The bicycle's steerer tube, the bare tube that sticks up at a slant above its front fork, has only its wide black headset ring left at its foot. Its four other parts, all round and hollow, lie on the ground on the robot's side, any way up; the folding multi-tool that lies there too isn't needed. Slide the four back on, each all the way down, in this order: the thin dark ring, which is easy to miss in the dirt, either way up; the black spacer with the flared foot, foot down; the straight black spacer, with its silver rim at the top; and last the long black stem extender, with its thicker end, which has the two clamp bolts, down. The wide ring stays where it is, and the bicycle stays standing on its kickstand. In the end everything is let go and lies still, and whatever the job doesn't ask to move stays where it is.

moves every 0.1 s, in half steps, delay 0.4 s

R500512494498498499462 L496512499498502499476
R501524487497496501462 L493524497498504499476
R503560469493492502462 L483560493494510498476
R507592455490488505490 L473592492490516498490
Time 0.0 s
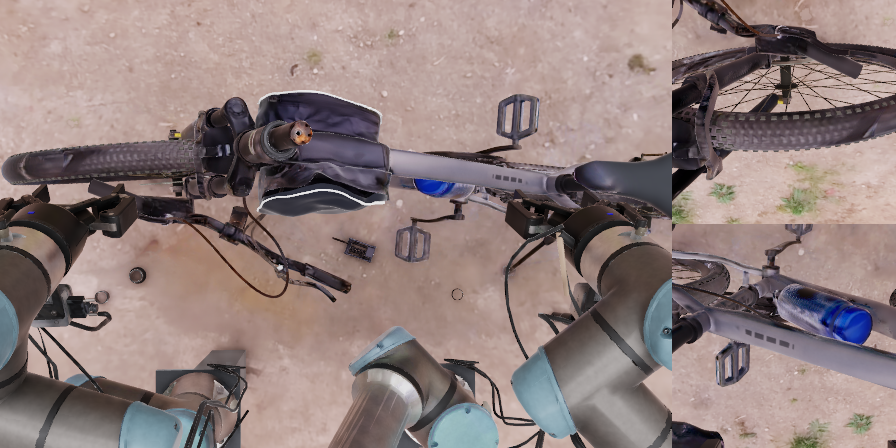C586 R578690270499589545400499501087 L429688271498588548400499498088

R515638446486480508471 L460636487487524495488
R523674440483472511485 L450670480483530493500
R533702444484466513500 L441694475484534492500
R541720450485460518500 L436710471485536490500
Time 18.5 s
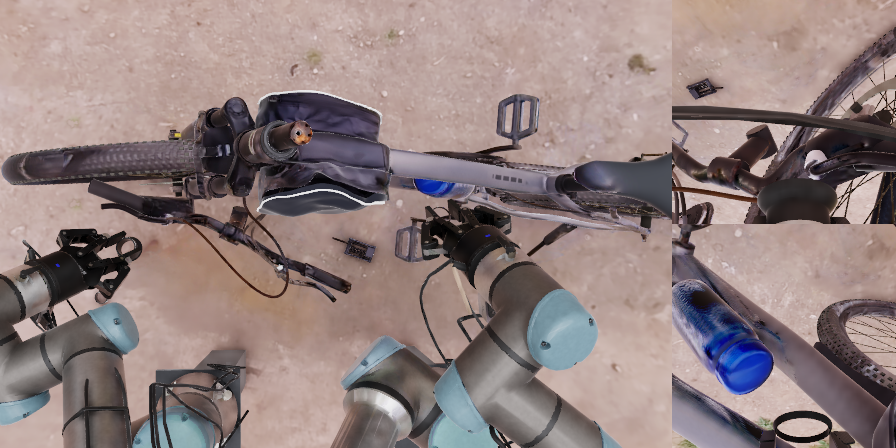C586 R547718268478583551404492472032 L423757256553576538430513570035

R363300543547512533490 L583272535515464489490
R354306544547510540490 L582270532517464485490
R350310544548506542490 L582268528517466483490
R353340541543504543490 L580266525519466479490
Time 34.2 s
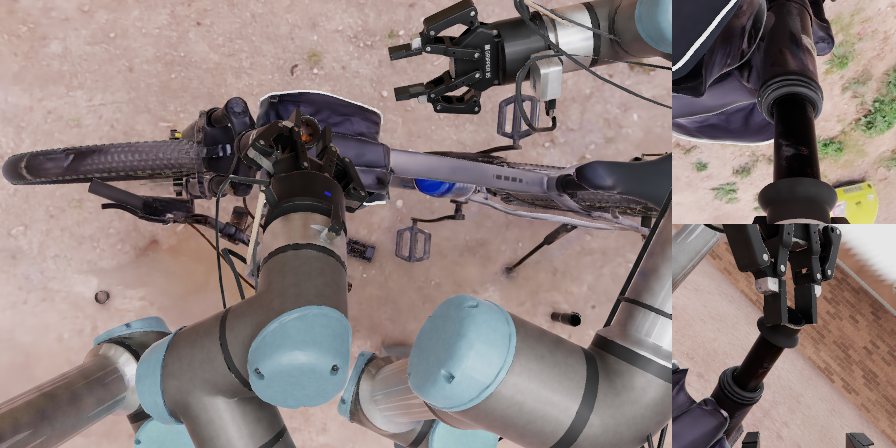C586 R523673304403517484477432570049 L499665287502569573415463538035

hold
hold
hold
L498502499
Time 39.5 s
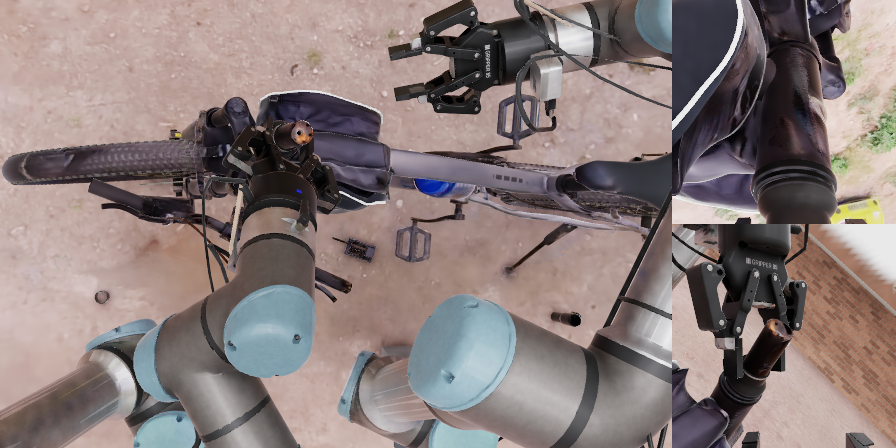C586 R523673304403517484477432570049 L492682288502570571415464538053

hold
L501492492
L500484483
L493464458498500499500
L482446435496502499500
L436482428483508500500
L393524428472516500500
L360578435463520501500
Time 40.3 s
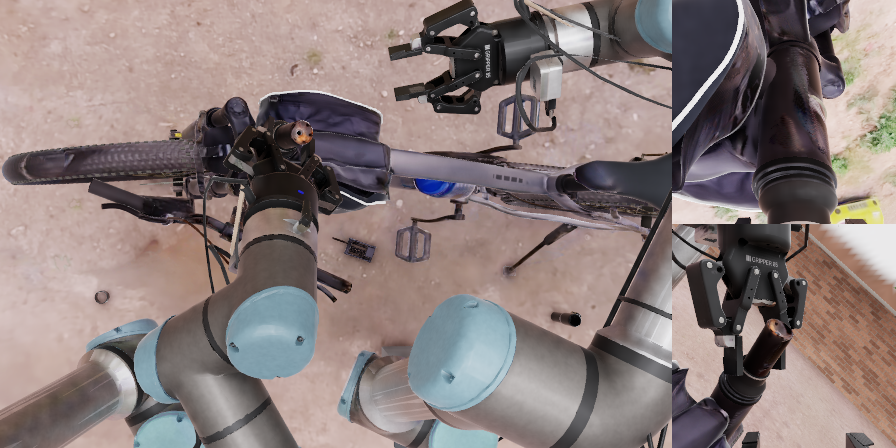C586 R523673304403517484477432570049 L493681288502570571415464538053

L341616440457524500500
L339646444458526498500
L342660447458528497500
L350674450461528495500
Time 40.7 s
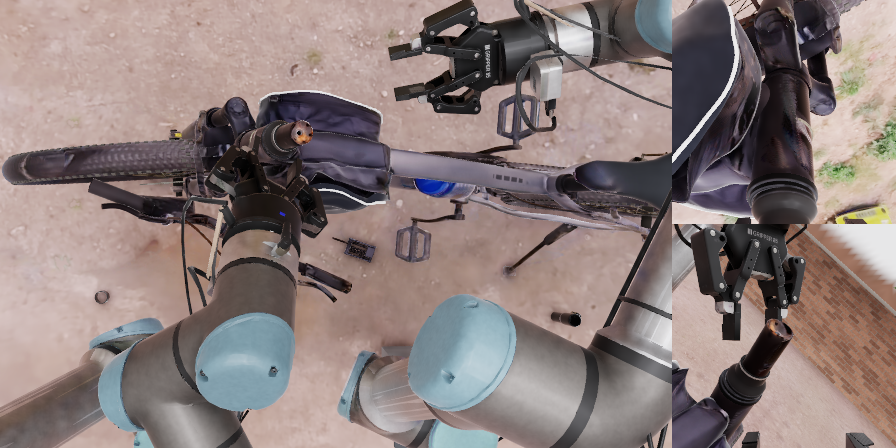C586 R523673304403517484477432570049 L486678280504574567416466542053

L356682450464528494500
L360688452464526492500
L364692451467526491500
L367694450468526489500
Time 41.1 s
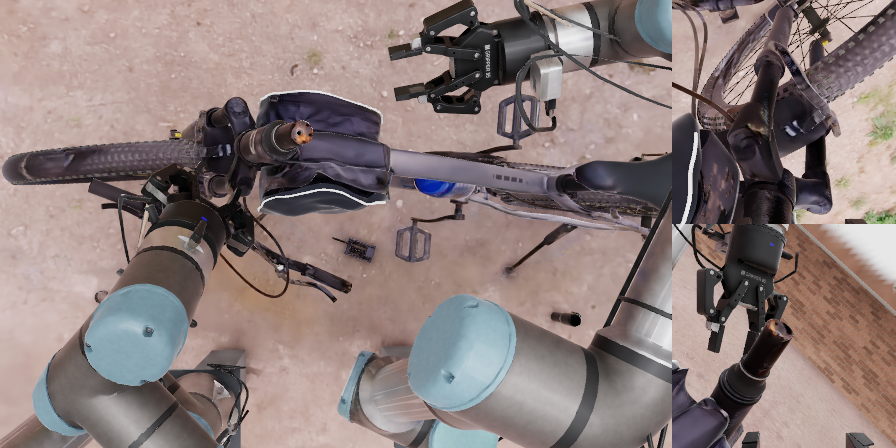C586 R523673304403517484477432570049 L467694273510585552421475556053

L370694449471526486500
L371694445474524485500
L372694443475524482500
L373694442478524480500
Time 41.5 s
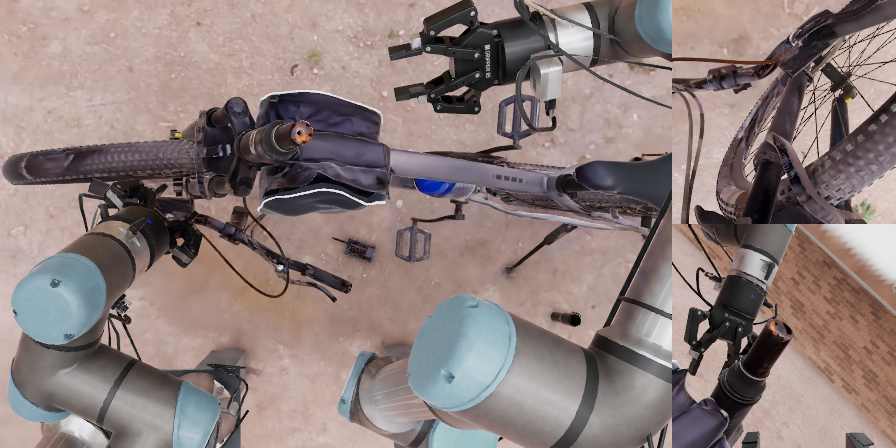C586 R523673304403517484477432570049 L450716268516592536428486568053

L373694440480524479500
L375696436483524478500
L375696434483524476500
L377696435489522474500
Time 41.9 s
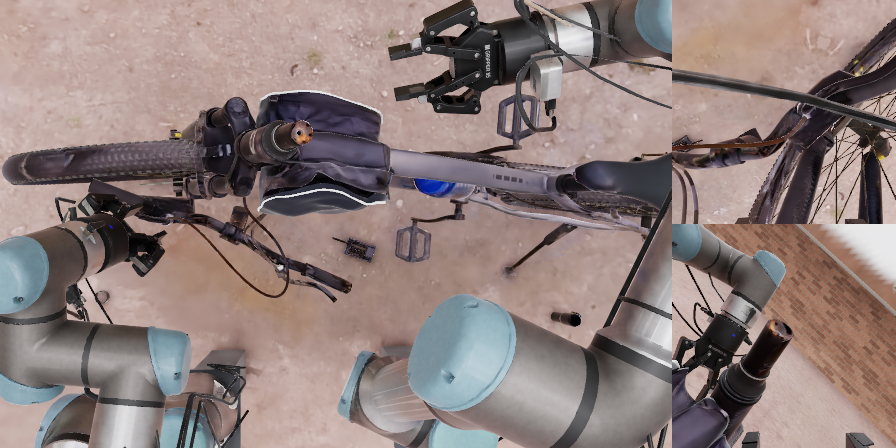C586 R523673304403517484477432570049 L434740262525594523435498576053

L380698434491522473500
L382700434494522472500
L384700435496522473500
L384702440500522472500
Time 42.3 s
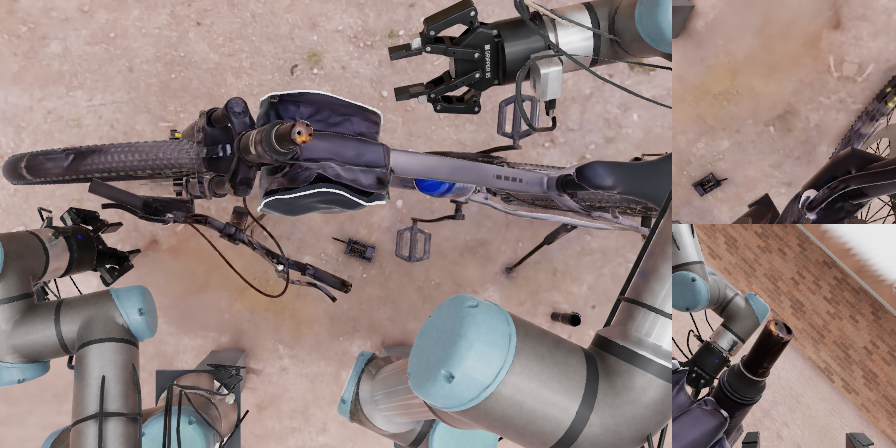C586 R523673304403517484477432570049 L419763256534593512444510582053

L386702440504522474500
L388706441508520475500
L390708440509520476500
L392710441513518477500
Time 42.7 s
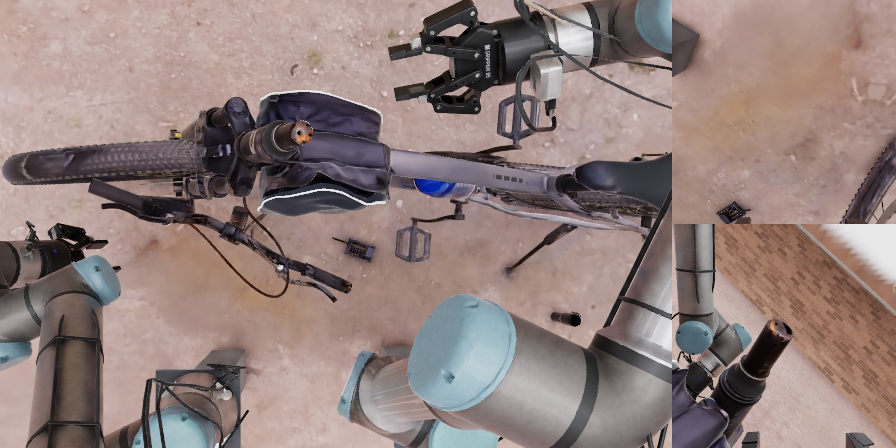C586 R523673304403517484477432570049 L404787248545589505453519586053

L395710440515518478500
L397712440517516479500
L399712439521516480500
L401714440523516481500
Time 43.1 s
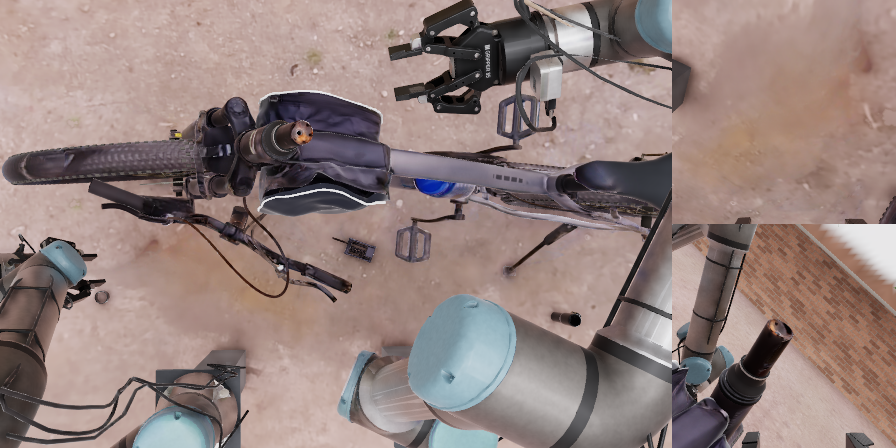C586 R523673304403517484477432570049 L390811242555584502464522591053

L402714438524514483500
L404714437525514486500
L406714438527514487500
L416698441525512491500
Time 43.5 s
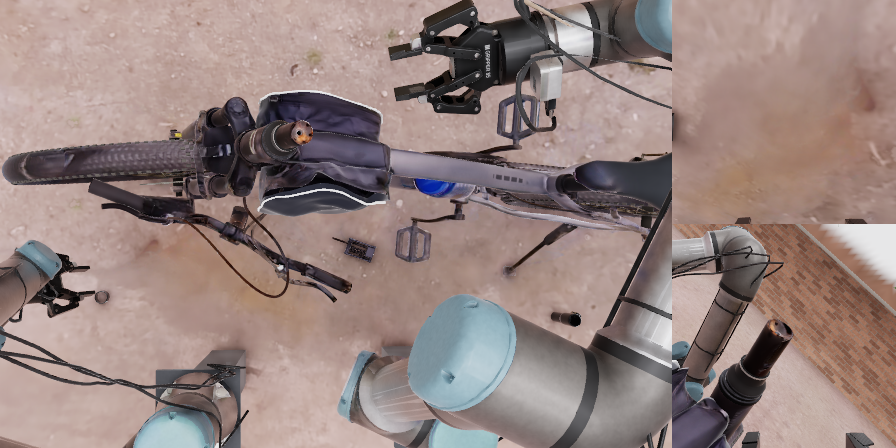C586 R523673304403517484477432570049 L377836235562578503472518594053

L425680445524510492500
L442642456519508495500
L458608464515506495500
L473570476510504497500
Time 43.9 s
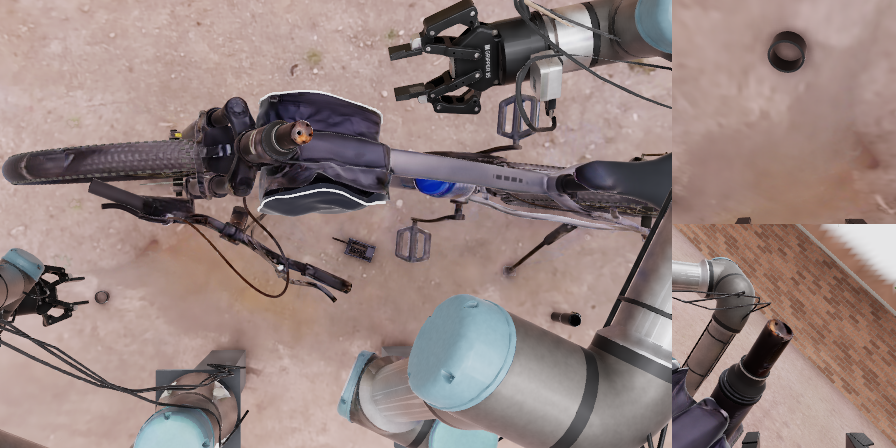C586 R523673304403517484477432570049 L365861228567574507479510597053

L484542485505502498500
L493522491
L498510495
L500506496
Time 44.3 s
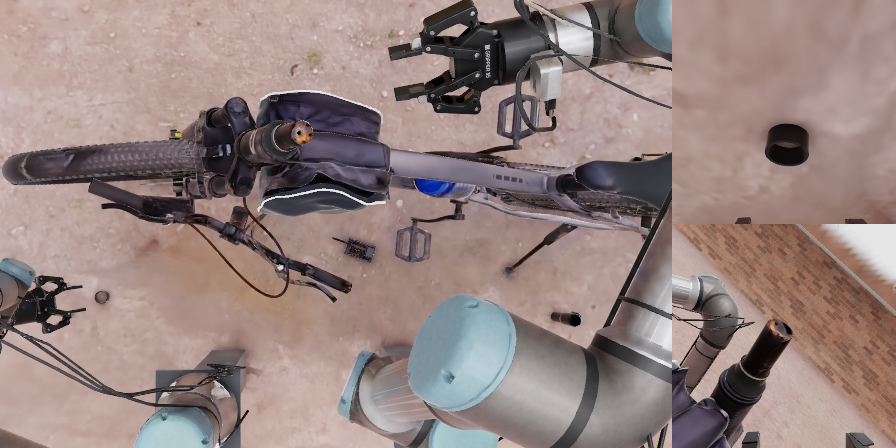C586 R523673304403517484477432570049 L358880223569571511483502599053

L501502496
hold
hold
hold
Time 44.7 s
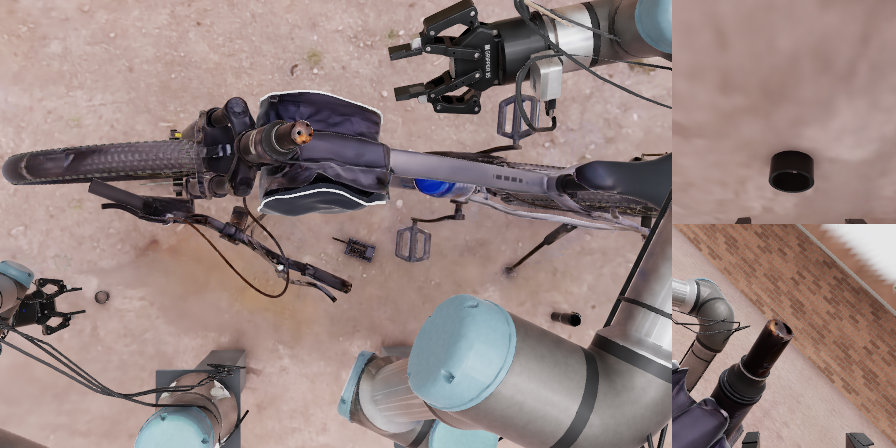C586 R523673304403517484477432570049 L356883222570571511484500599053

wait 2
L506506502502502501500
L507514503503504503500
L521534506506512507500
L534552507508516507500
L544568509508518507500
L551576507508516507500
L546568507504512506500
